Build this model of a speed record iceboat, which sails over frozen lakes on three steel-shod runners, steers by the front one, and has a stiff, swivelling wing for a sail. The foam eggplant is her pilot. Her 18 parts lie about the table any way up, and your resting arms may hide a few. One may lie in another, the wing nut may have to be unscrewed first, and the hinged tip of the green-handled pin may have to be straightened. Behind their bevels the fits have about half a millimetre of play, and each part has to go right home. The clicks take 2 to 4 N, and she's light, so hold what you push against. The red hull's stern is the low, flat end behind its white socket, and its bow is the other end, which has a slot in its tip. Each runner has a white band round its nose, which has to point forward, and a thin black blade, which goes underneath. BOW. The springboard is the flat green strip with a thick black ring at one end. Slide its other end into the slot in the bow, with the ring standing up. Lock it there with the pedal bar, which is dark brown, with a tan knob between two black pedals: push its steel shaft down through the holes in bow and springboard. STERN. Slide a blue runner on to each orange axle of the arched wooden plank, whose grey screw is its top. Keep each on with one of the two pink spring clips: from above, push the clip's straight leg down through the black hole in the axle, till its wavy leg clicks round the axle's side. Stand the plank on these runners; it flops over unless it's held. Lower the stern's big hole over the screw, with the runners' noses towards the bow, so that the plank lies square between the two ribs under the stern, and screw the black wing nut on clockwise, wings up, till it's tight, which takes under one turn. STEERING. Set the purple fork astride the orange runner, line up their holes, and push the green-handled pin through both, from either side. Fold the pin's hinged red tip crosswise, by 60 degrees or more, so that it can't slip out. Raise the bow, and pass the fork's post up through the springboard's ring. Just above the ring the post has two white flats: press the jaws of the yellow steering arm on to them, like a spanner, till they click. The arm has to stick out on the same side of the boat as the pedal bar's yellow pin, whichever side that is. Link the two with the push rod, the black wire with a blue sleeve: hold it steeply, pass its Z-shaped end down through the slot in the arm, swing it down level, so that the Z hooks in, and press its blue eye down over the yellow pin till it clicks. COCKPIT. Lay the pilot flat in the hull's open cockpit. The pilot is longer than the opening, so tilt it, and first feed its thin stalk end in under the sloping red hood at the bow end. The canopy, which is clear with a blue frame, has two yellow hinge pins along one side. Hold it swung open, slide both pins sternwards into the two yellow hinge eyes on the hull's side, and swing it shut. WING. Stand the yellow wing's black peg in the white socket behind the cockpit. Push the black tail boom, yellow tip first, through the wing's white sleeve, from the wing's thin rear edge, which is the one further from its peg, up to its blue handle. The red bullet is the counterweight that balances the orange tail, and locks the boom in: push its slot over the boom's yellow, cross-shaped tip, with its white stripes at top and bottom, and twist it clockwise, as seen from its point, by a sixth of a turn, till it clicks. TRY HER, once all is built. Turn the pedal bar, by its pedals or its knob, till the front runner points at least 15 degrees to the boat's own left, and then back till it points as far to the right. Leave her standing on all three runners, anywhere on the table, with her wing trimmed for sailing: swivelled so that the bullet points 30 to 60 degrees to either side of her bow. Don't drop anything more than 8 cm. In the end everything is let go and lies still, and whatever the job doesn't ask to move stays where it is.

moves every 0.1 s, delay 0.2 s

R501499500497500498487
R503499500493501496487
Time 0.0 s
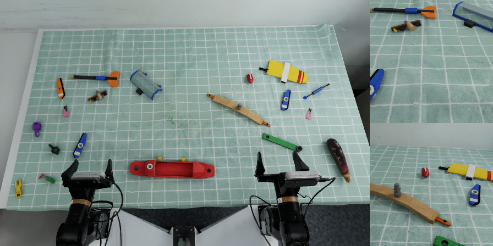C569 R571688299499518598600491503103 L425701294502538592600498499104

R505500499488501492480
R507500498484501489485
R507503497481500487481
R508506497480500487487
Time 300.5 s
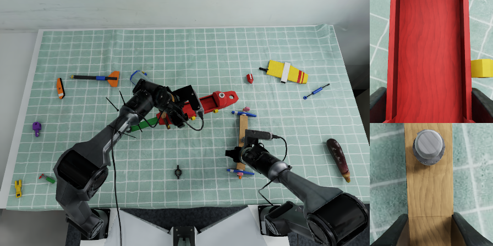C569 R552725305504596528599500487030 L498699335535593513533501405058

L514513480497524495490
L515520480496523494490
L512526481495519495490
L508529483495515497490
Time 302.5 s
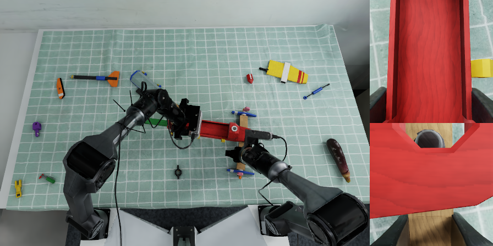C569 R552725305504596528599500487030 L507710325548587492483500401058

L500502498
hold
hold
hold
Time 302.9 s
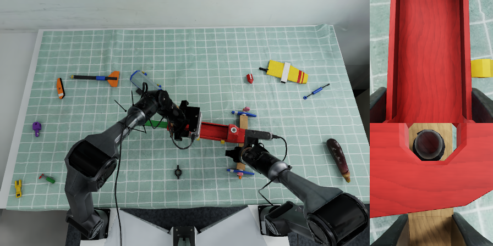C569 R552725305504596528599500487030 L507712325548587490484498401058

R501500500 L500500499
R501500499
L500502500
L500504500
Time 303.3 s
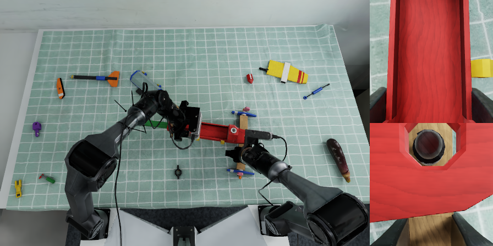C569 R552725305504596528599500487030 L507712324548587489483497401058

L500506500
L500507500
L500507500
L500507501
L500505502
L500503502
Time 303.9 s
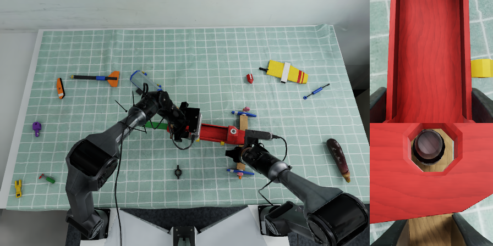C569 R552725305504596528599500487030 L507713324548587488484495401058

L500502502
L500502502
L500502501
L500502501
hold
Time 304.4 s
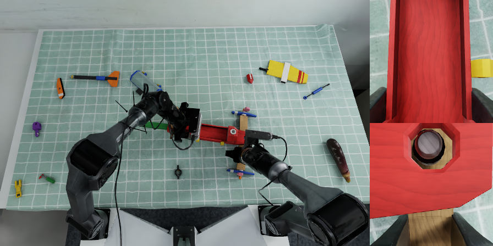C569 R552725305504596528599500487030 L507714324548587488483496401058

hold
hold
hold
R501500499
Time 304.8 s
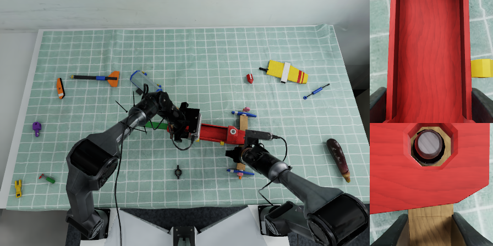C569 R552725305504596528599500487030 L507714324548587489483497401058

R501500498
L500502500
L500504500
L500506500
L500506500
L500506500
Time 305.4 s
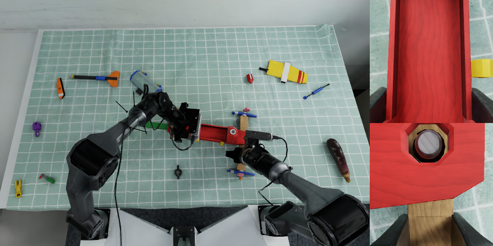C569 R553725304504596528599500487030 L507715324548587489483497401058

L500505500
L500503501
hold
hold
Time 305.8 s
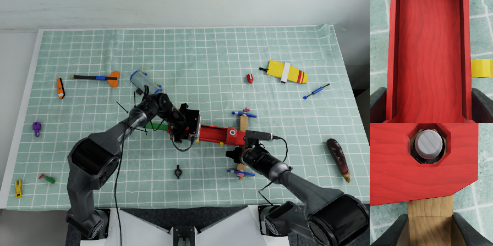C569 R553725304504596528599500487030 L507717324548587489483497401058

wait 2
L500502500
L500504500
L500507500
L500509500
L500510500
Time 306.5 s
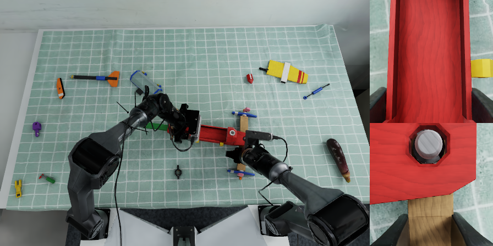C569 R553725304504596528599500487030 L507718324548587489483497401058

L500510500
L500509500
L500508500
L499505500
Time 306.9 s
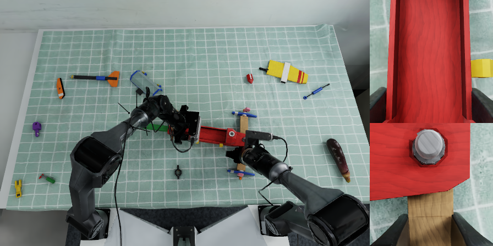C569 R553725304504596528599500487030 L507721324548587489483497401058

L499504500
L499504500
L499504500
L499503500
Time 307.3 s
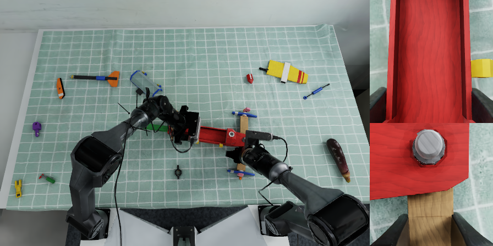C569 R553725304504596528599500487030 L507722324548587489483497401058

L499503500
L499503500
L499503500
L499503500
L499503500
L499502500
L499502500
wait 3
R500500500500500500517
R500500500500500500517
R500500500500500500511
L500498500
hold
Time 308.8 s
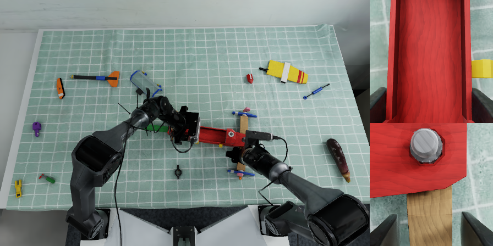C569 R553725304504596528599500487045 L507723324548587489484497401058

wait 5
R499497500 L501498500
R499495499 L501498500
R499489498 L501497500501500501490
R499485497 L501496500501500502490
R499483498 L501495501
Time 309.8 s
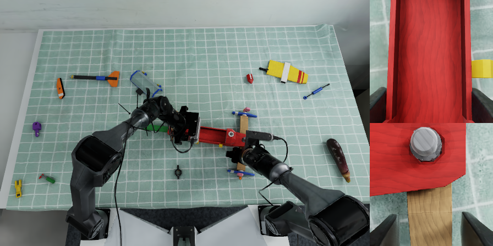C569 R553724304504596528599500486046 L507723324548587489484497401058

R498485500 L501495500
R498487501 L501498500
R497488501 L500500500500500498490
R497488501 L500502500500501497490
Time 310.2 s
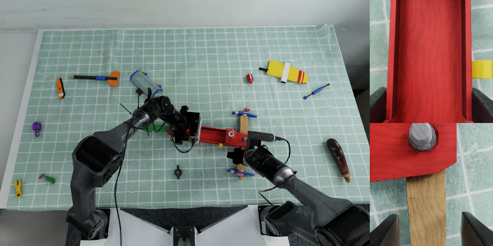C569 R553721302504596527599500486046 L507722324546588490484497401058

R497489501 L500503499500501497490
R498492502 L501505499500501496490
R498494503 L501506499499501495490
R498495504 L501504499499501496490
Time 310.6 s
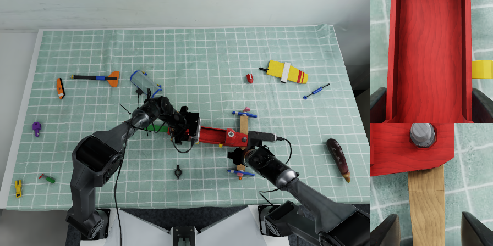C569 R553718301504596527599500486046 L506723324548587490484497401058

R497496504 L501502499500501497490
R497496505
R498496504
R498497503
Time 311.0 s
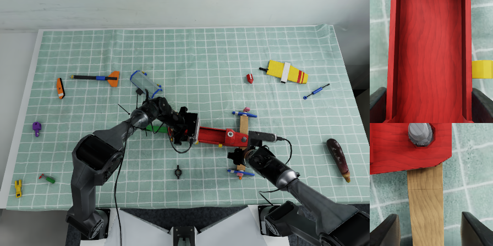C569 R553718301504596527599500486046 L506725325550586489484497401058

R499498502
hold
hold
hold
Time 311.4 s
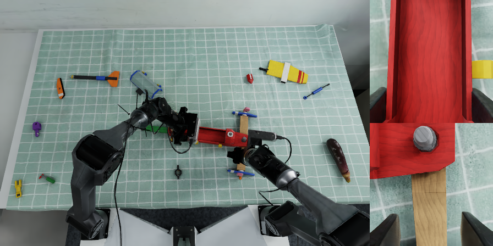C569 R552717302504596528599500486046 L506725324550586489484497401058

hold
hold
hold
hold
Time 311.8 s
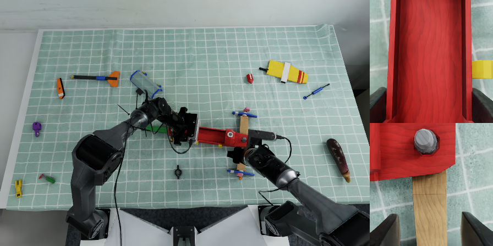C569 R552717302504596528599500486046 L506725324551586489483498401058

L500499500499500500517
L500499500499500500517
L501499500500500500511
hold
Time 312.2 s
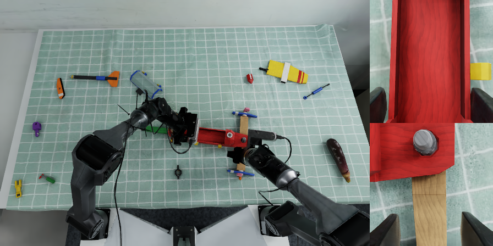C569 R552717302504596528599500486046 L507725324551585489483497401073

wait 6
R495492501499496499505 L499495501
R490484502499491498505 L499491500
R483476501498484497508 L498478501
R478472500497480497505 L497466501499499500500
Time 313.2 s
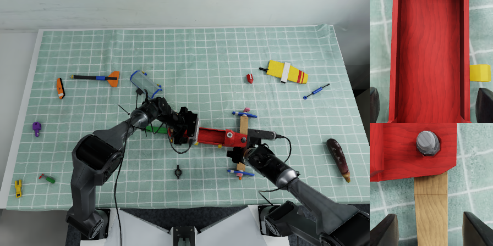C569 R551715303504596527600499490050 L507724325551585489483498401074

R478476499496479497507 L489461507499496500500
R479481498496481497505 L482462513499494500500
R483487497497484497500 L479469515500493500500
R483492497497484497500 L474475518500492501500
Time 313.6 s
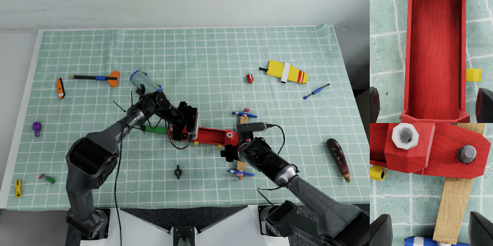C569 R543706303500597525599497513060 L505713327552585491487498401074

R483494497496484496500 L470480519499491501500
R483495498496484496500 L468482521499490501500
R483496497496484497500 L466488522499489501500
R482497497496484497500 L465492522499489501500
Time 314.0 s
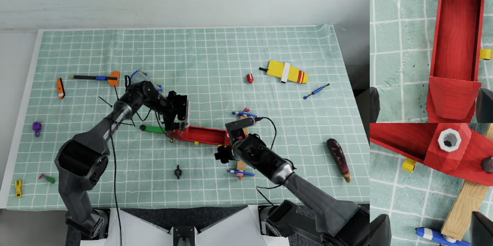C569 R538703303499597523596494529060 L497706333552585496495498400074

R482498497496484497500 L464495522499489501500
R481499497497484497500 L464501521499489501500
R481500497497484497500 L464506521499489501500
R482501497497485497500 L465510520499490501500
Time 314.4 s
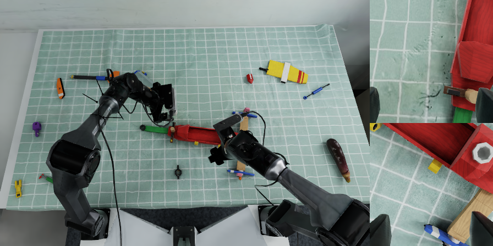C569 R532701302498598519588493547060 L485704341551586502508498400074

R482502496497484497500 L466518519499490501500
R481502496497484497500 L467527517498491501500
R481503496497484497500 L469532515498491501500
R478504495496482497500 L474534511497493501500
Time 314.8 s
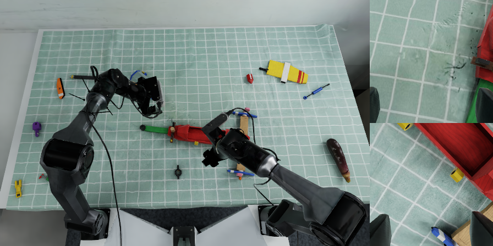C569 R525700301497599516576492564060 L472706349550586509521498402074

R475505494496479497500 L479534508497494500500
R472507492496477497500 L488525504498496500500
R471509492496476496500 L494516501
R471511491496476496500 L499509499
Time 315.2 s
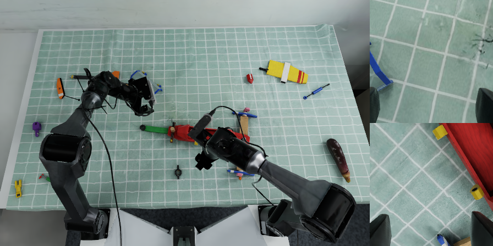C569 R517701299497599512559492580060 L465715352548587511528497404074

R471512490496476496500 L500506498
R472513488496476497500 L500506497
R472514487496476497500 L500506497
R472516486496476497500 L500506497
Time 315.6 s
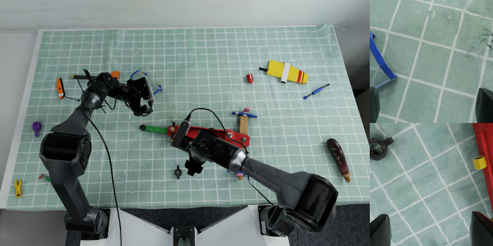C569 R507704296498600507535494594060 L464716353548587512529497404074

R474516487496478497500 L500505498
R482513490497484498500 L500502499
R487512491498487499500
R489512492498489499500
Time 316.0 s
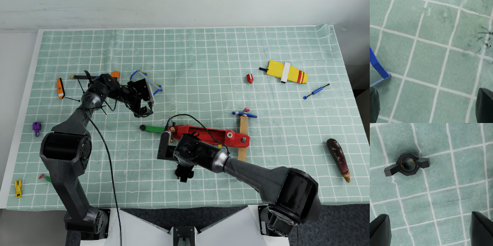C569 R499708292499600503512497599060 L464717352548587511529496404074

R489512493498490499500
R489511493498492499500
R491508495499494500500
R493509497499497501500
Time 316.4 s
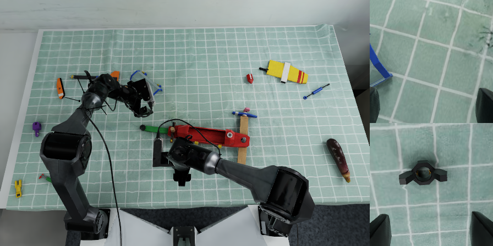C569 R497711289501600501499499600060 L464717352548587511529496404074

R495509499
R495511500500499501500
R497513499
R498511499
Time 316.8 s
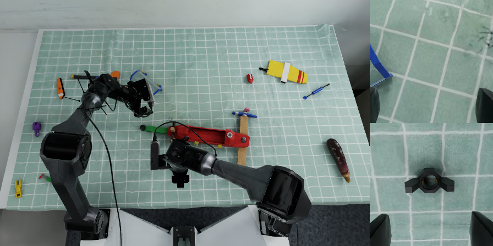C569 R495713288501600500495500600060 L464717352548587511529496404074

R500509499
R500507499
R501507499
R501507499
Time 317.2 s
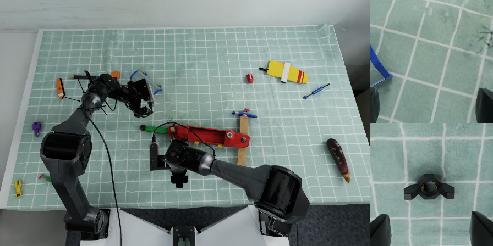C569 R494714288500600500495500600060 L464717352548587511529496404074

R501506499
R501505499
R500503500
hold
hold
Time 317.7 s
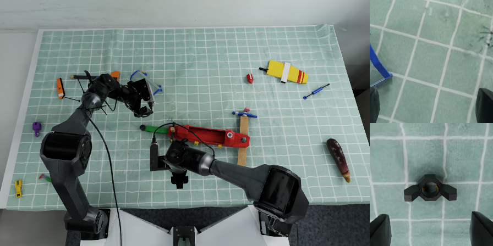C569 R494716288501600500495500600060 L464717352548587511529496404074

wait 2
R499504500
R498509500
R498514500500500501500
R497516500
R497515501501500502500
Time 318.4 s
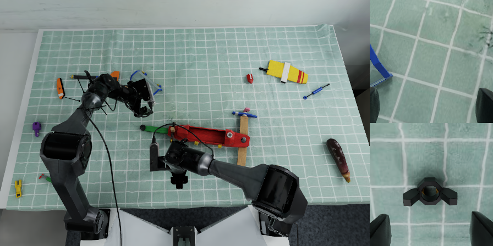C569 R494718288501600500494500600060 L464717352548587511529496404074

R497510501
R498509500
R499508500
R499509500
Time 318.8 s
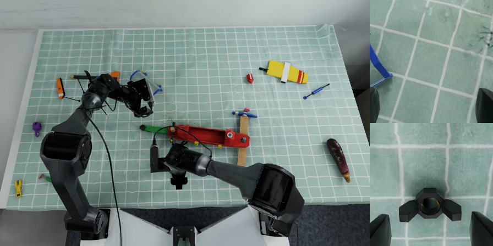C569 R493722288499600500494500600060 L464717352548587511529496404074

R499508501
R500507501
R500507500
R500504500
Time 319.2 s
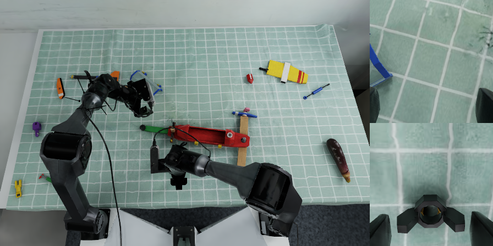C569 R493725288499600500494500600060 L464717352548587511529496404074

R500502500
hold
hold
R500500501500500500478
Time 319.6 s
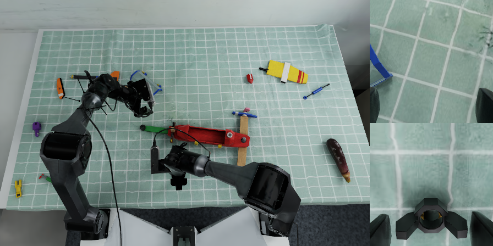C569 R493726288499600500494500600060 L464717352548587511529496404074

R500500501500500500478
R500500500500500500488
R500500500500500500488
R500500501500500500488
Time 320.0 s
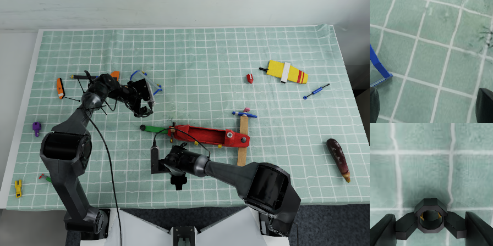C569 R493726288499600500494500600051 L464717352548587511529496404074

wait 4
R500496500
R500493500
R500489500
R500486500
R499487501
R498488501
R498490501
R498491501
R499491501
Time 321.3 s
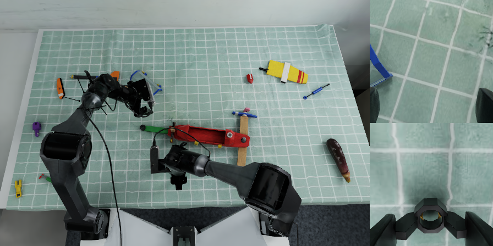C569 R493725288499600500494500600051 L464717352548587511529496404074

R499491501
R499493500
R499496500
hold
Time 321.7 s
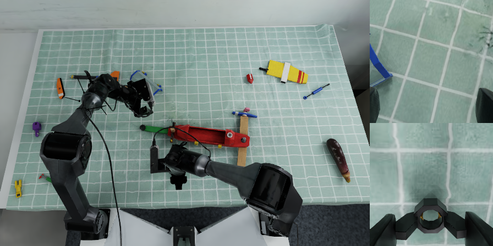C569 R493724288499600501494499600051 L464717352548587511529496404074

hold
hold
R503490507501500501490
R507480514
R511471521502501502490
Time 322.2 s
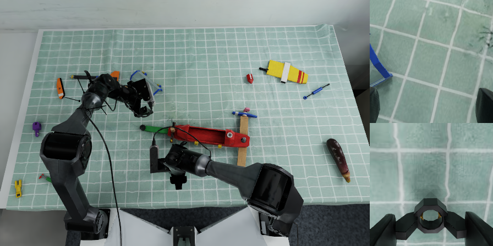C569 R493723288498600501493499600051 L464717352548587511529496404074

R515469526503502503490
R517469527503501503490
R513479520
R515480520502501502490
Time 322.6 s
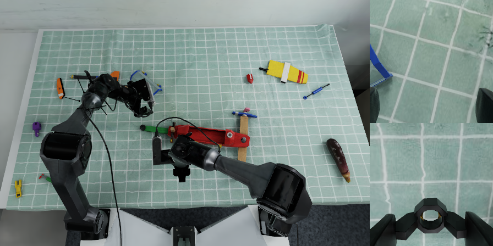C569 R496712296495600504494496600051 L464717352548587511529496404074

R518479522503501502490
R521475527504501502490
R515482520503501502490
R518484520503501501490 L505495498500502500500
